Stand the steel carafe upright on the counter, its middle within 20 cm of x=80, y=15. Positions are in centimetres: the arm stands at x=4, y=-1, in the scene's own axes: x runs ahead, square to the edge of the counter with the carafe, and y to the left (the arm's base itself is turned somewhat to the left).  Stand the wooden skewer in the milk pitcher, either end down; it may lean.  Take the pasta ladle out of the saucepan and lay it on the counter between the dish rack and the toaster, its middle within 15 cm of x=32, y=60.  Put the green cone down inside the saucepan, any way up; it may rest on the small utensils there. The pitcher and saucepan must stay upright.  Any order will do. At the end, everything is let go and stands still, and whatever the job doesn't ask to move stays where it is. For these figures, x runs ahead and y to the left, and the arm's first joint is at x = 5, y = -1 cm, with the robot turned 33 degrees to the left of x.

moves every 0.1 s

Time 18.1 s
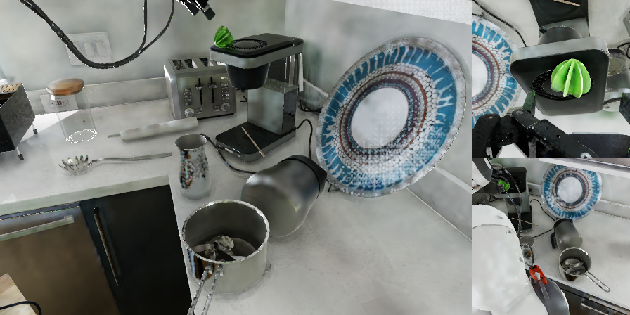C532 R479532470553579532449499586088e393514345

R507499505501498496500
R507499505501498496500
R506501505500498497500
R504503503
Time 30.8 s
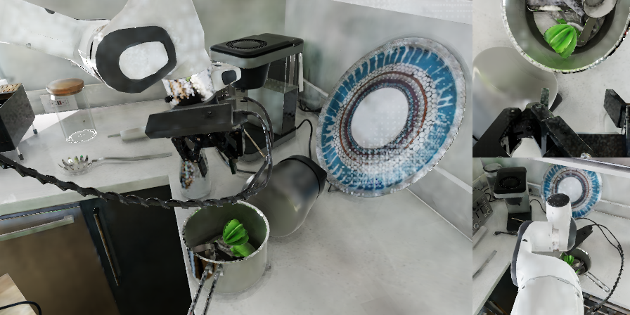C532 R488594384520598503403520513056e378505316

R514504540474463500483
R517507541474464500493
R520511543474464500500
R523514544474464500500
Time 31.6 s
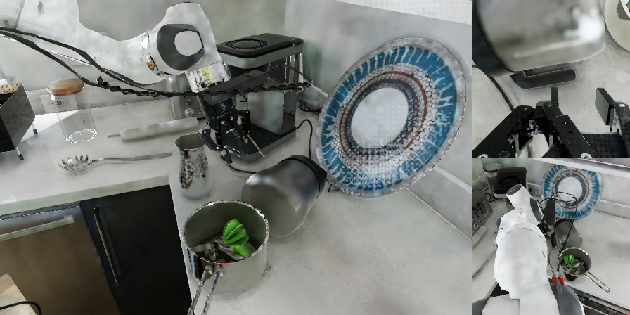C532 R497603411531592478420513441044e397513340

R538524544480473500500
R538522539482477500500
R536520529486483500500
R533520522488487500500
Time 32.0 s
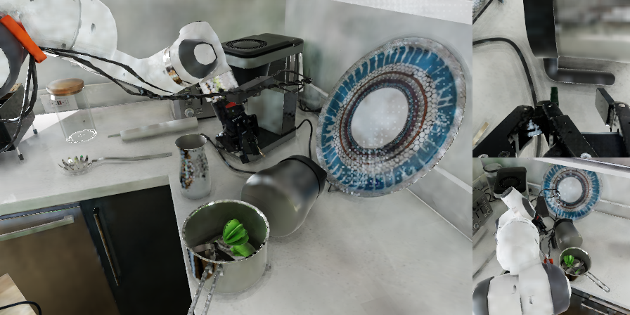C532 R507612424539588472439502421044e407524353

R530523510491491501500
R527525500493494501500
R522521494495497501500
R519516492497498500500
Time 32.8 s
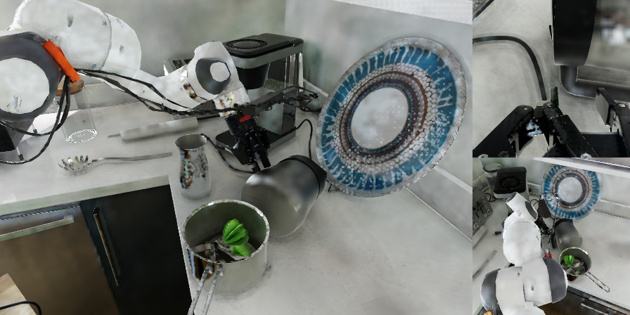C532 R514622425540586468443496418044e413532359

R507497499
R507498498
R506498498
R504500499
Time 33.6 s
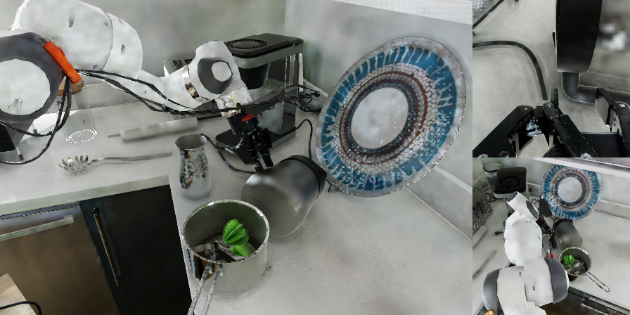C532 R516621425541586469445496417044e413532358

hold
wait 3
R502503497
R504506496500501500500
R509514491500502500500
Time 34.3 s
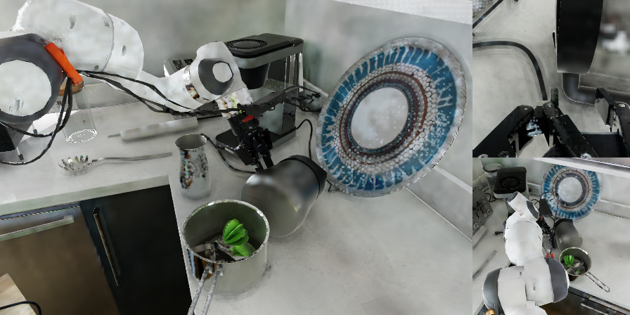C532 R517622424541586469445496417044e414533358

R514521488500503500500
R515523488500504500500
R514522489500504499500
R511518493500503499500
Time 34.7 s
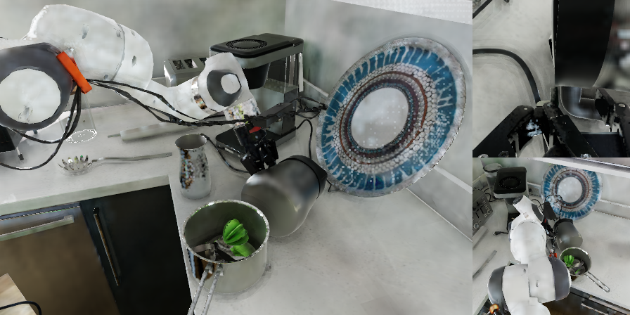C532 R520628421539586468443495418044e416535359

R507514496
R506512497
R505511497
R505511497
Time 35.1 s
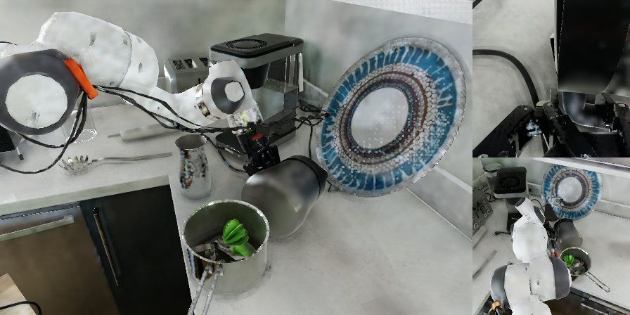C532 R522633420538586467443494418044e418537359

R505510497
R503506497
R502503498
R501501499501502498460
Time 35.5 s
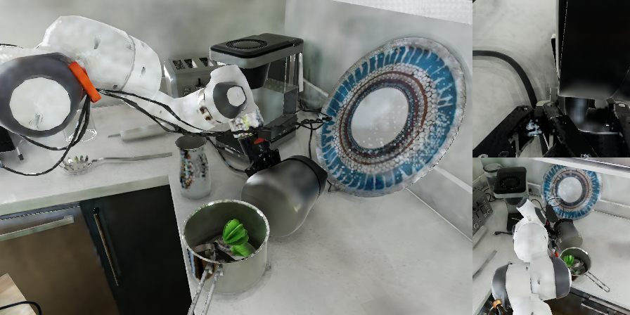C532 R523635419539586467443494418043e419538360

R501501499501502498460
R501501499501502498460
R500501499501502498469
R499501499501502499470
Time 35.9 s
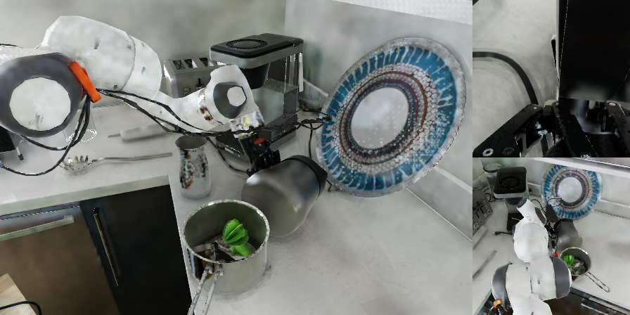C532 R523635419539586467443495418030e419538360

R499501499501502499470
R502496499
R503492498
R508482496
R513472495501501498490
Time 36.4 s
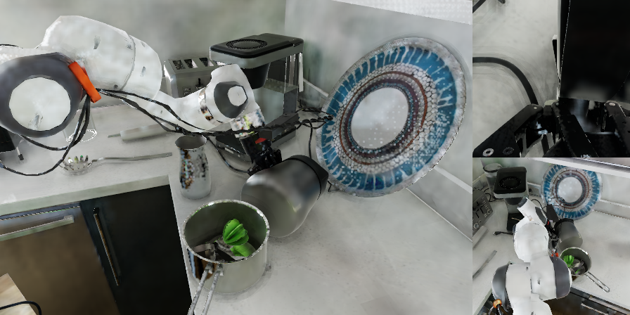C532 R524634419540586467442496419029e419538359

R518467493503500496490
R520465492506499494471
R525465491511497489473
R529465489515495485473
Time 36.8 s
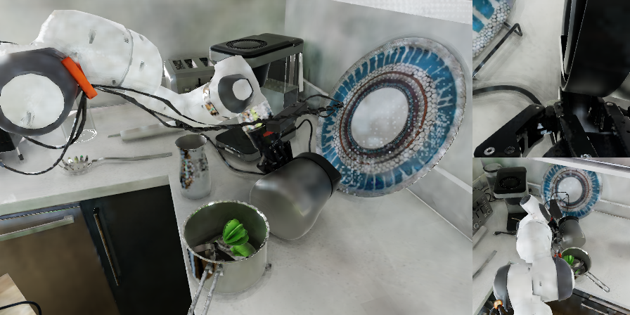C532 R533626418547585474442507419027e419536357

R532463483517496480474
R531461478519498477490
R529459474517503475490
R525459472516507474490
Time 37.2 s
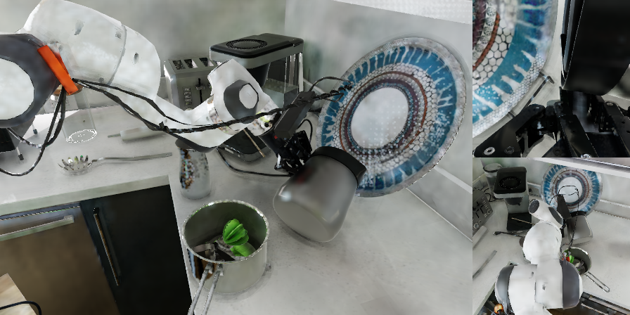C532 R546617414567573489448536423027e417531352

R522459472513513475490
R520458473511517475490
R520456475509520475490
R522453476508521474490
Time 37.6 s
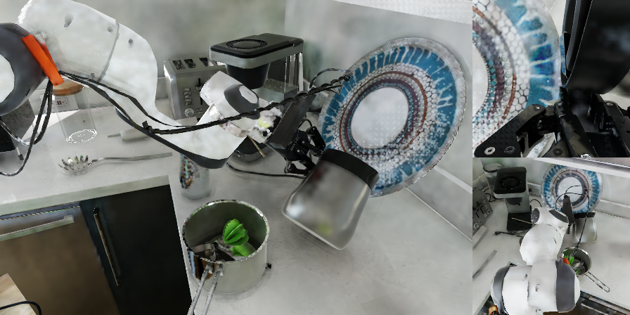C532 R553610406581557486448559438026e415529353

R526451474507523473490
R530448473506524471490
R531448476506523470490
R530449480507522468490
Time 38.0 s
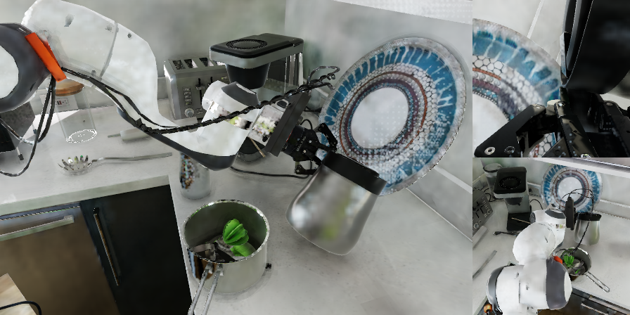C532 R559602399587539471452577458026e414532358

R525455484508520468490
R520459487509518467490
R515464490510516467490
R511467492510515467490
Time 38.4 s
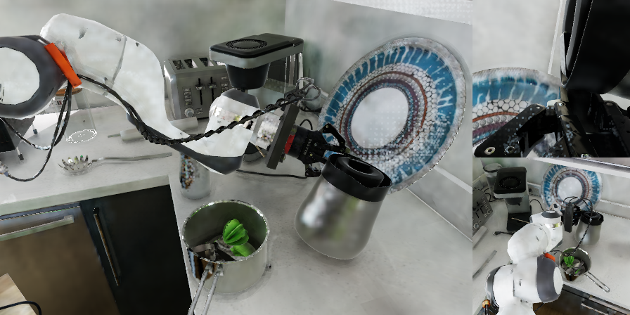C532 R564599395589520459469592478026e414538364

R509468494509513469490
R508468495508512471490
R507469495506510475490
R506470495504509478490
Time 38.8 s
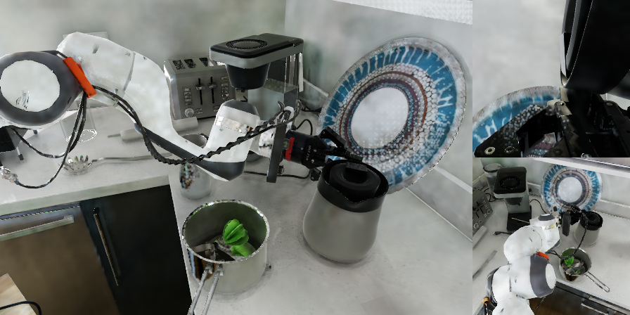C532 R565598394587505452490599493026e415545369

R505474496501507484490
R504478497499505488490
R503480497498504492490
R502481497498504494490
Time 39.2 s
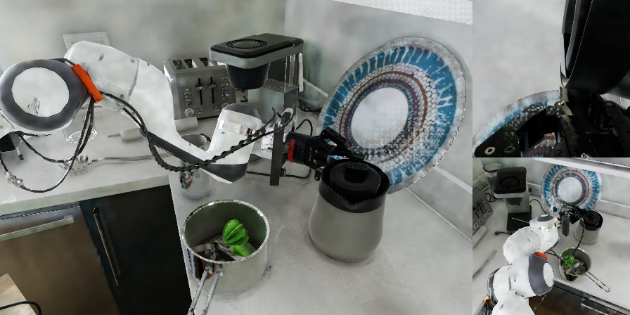C532 R566597394586499449498600495026e416548371

R501482497498503495490
R500482496498503495490
R500482496498503495490
R500482496498503496490
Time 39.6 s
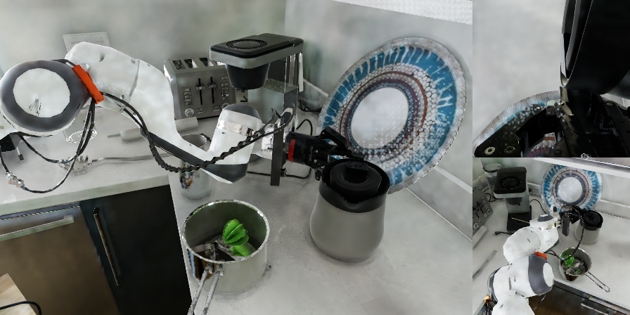C532 R566597393586498449499600495026e416549372

R500483497497503496490
R500485498497502498490
R500488499497501499490
R500492500
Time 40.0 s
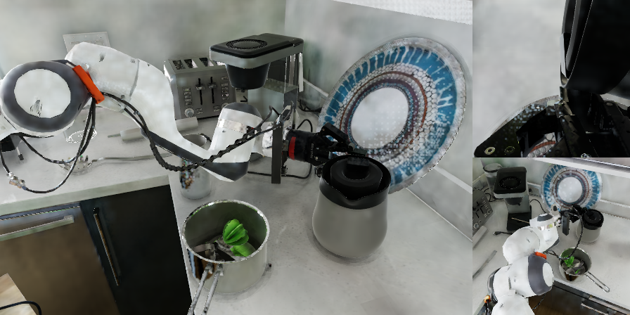C532 R566594393585495447503600495026e416549372

R500495500
R500498500
hold
hold
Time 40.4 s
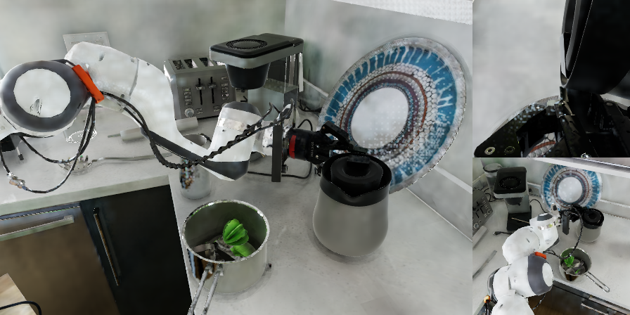C532 R566593393585494447502600493026e416549372

hold
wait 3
R500507500
R500513500
R500518500
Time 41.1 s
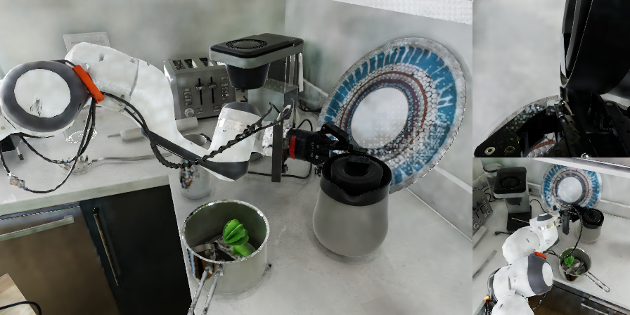C532 R566593393585494447502600492026e416550372

R500522500
R500522500
R500520500
R501514500503500499490
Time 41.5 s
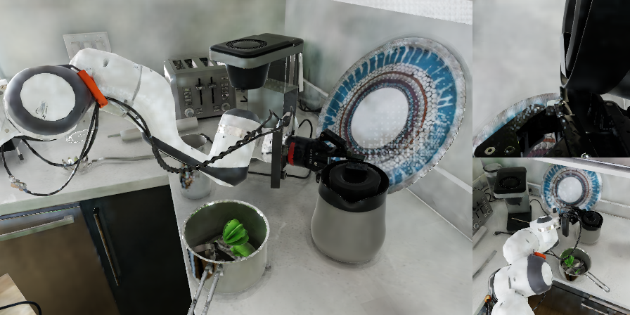C532 R566598393585494447501599490026e416552373

R501510500503500499490
R501510500504500499519
R501511500504500499519
R501511500504500499519
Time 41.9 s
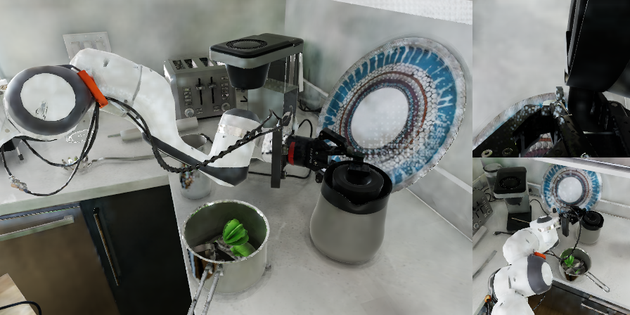C532 R566597393585493448502599490038e416552373

R501512499504500499511
R500514498504501500500
R500515497504501500500
R500515497504501500500
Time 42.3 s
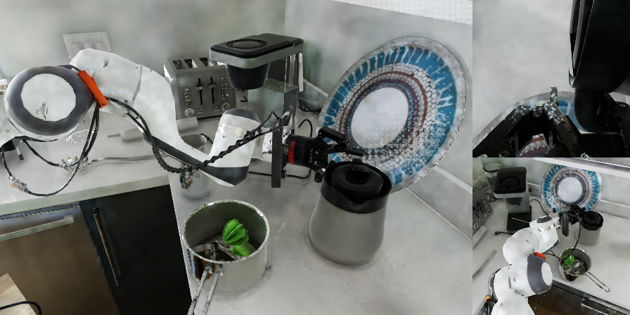C532 R566597394585493448502599490045e416552373

R500513497504501500500
R500511498503501500500
R500509498
R500507499
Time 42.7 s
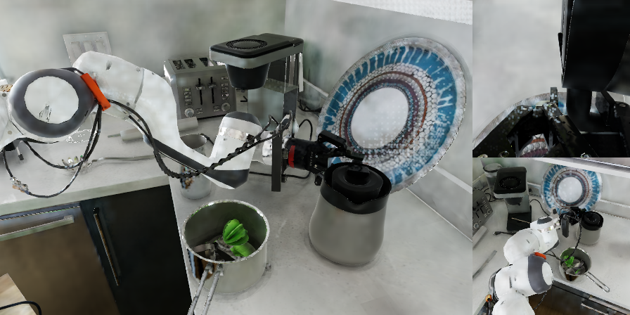C532 R566599393585493447503600492045e417553373

R500504499
hold
hold
hold
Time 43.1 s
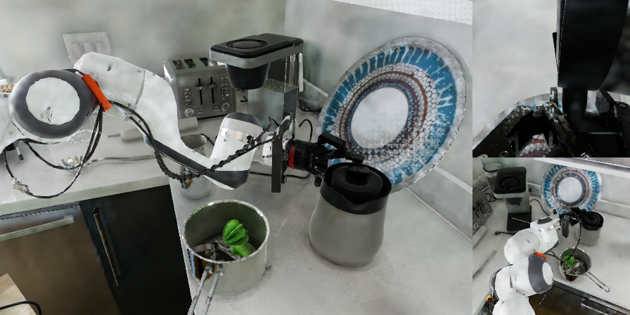C532 R566600393584494447503600493045e417553373

hold
R498500501501500504500
R497500501502500507500
R495501503504499512500
R494500504506499516500
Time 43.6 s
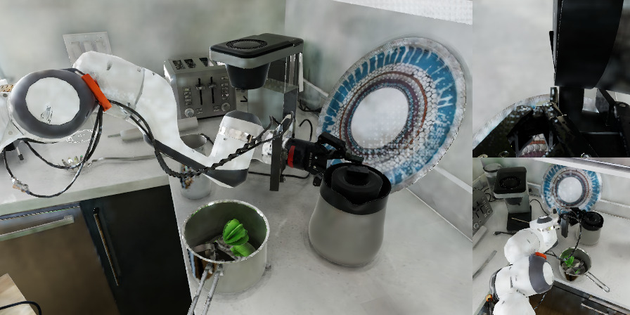C532 R566601393584499445498600496045e417552372

R489498506507498520500
R485496508508497522500
R479492512509497523500
R472489514510496524500
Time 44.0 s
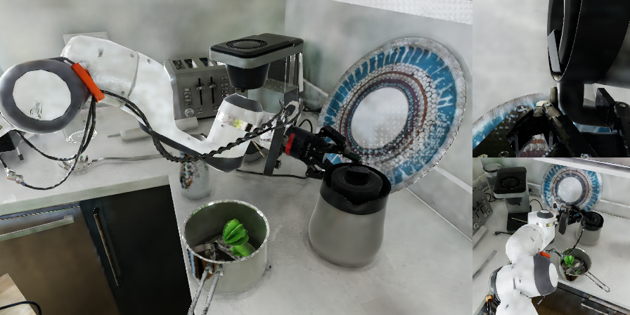C532 R563600395581518444480598504045e417546368

R468481517510495525500
R466473517510494525500
R467476520511490524500
R469481521512487523500
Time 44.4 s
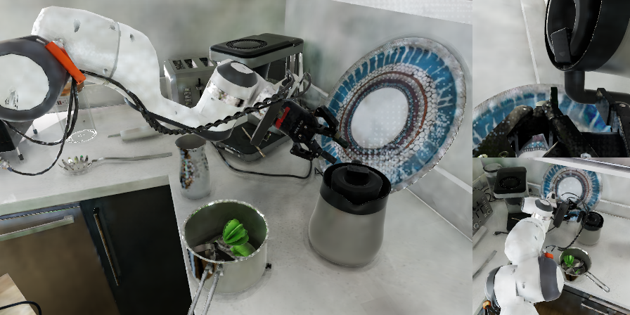C532 R555594401575542450459590513045e414536362

R467495527514481524500
R464505533517476525500
R460515537519473527500
R456519539520471527500
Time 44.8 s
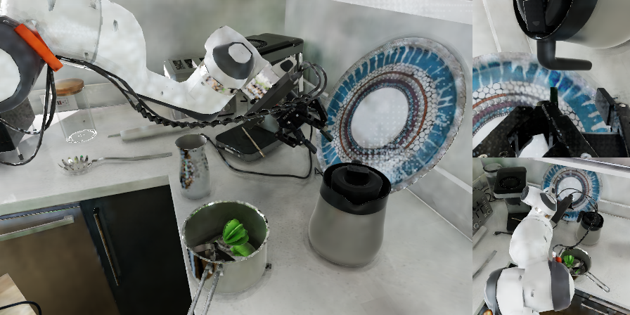C532 R547596411568568474434573517045e413528354

R454523539521470527494
R454526539521470526494
R455527538521471525495
R458527538521471525500
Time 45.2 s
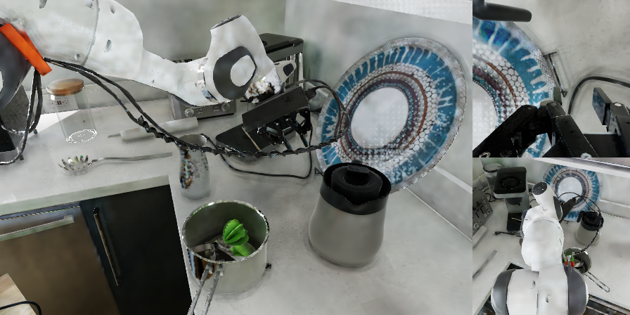C532 R535604424546588509411545510038e414525346

R461525538521472524500
R466523539521472523500
R472520538520473523500
R476519539519473523500
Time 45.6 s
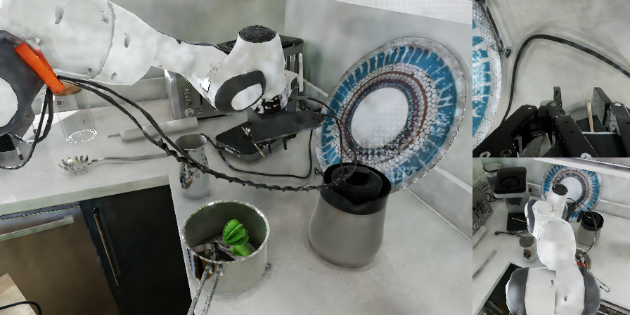C532 R523611435515592538402519492038e420527341

R484512538517476521500
R490508536516478519500
R495511534513483514500
R497516532510487510500
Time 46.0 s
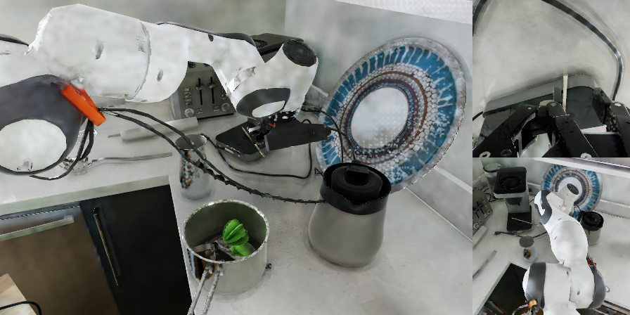C532 R518612444488585552404503474038e430536340

R499520526506492506500
R498520521503495503500
R499515514501497501500
R499509509
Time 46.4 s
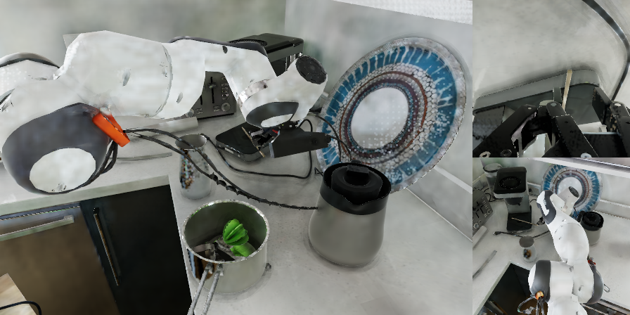C532 R518617449482581556405500470038e435543342

R499505505
R499504503
R498505502498498499500
R498506502498498499500
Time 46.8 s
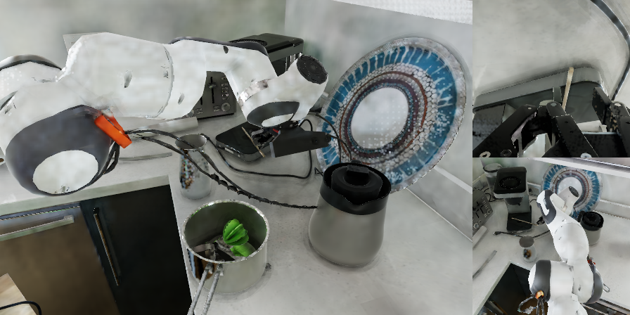C532 R518616450482581556405500469038e435544342

R498507502
R500506501
R501504499
R502501498
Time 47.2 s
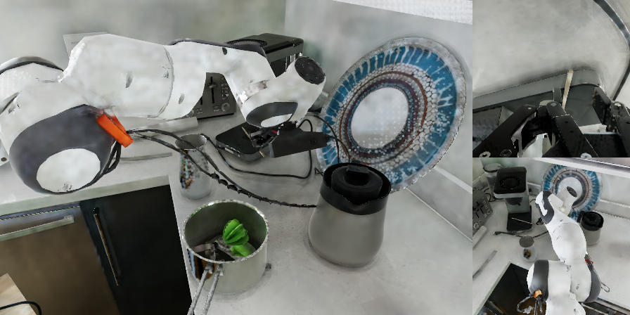C532 R517618451481582555405500468038e435544343

R502500497
R501499498
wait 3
R498504501
R498507503
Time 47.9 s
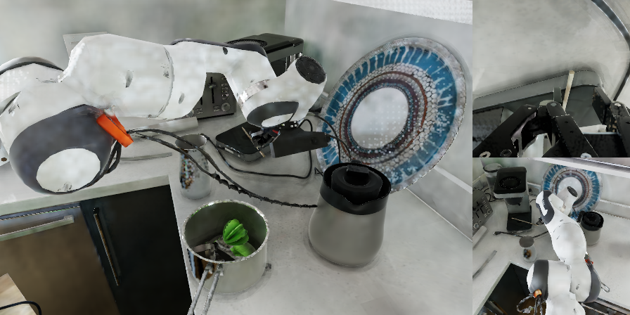C532 R517618450482582555405500468038e435544344

R496515508
R495523512
R496526514
R498526515
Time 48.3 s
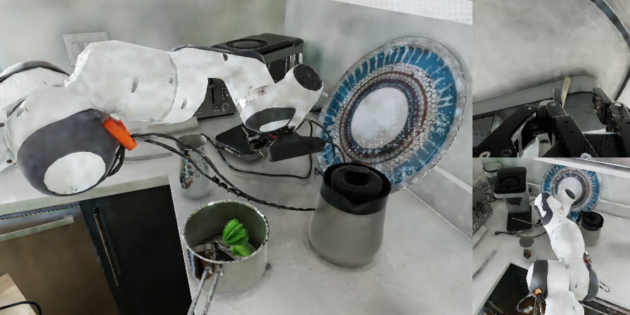C532 R515623453479582554406498467038e436546345

R501522514500502498500
R503519513500502497500
R505514511500502497500
R506511510500503497500
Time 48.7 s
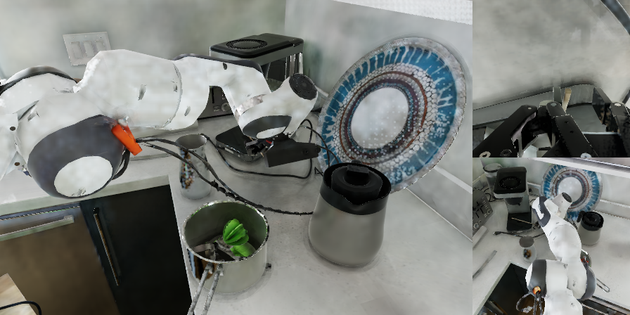C532 R513629456479582554406497467038e436549347

R507507507500503497500
R507504505500503497500
R507503504500503497462
R507503504500502497462
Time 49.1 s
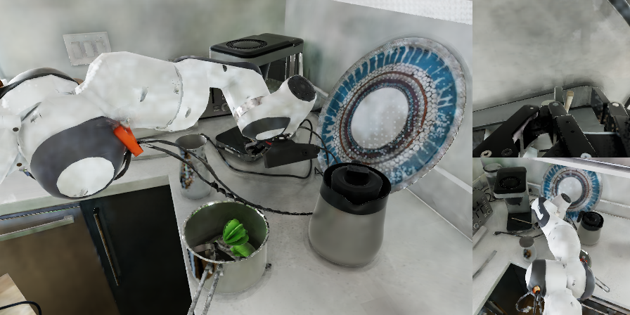C532 R513630457479582554406498467030e436549347

R507503504500502497465
R507503504500502497475
R507503504500502498485
R507502503500502498494
